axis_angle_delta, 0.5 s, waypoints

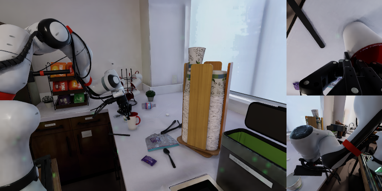R 571 240 97, 18 -30 -94, 94 32 7, 8. Camera 143 -574 512, 54 79 -27, 82 -58 -4

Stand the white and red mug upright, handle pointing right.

position: 0.9 1.2 -0.3; rotation: 0.27 -0.96 0.00 1.6; gripper: 0.0
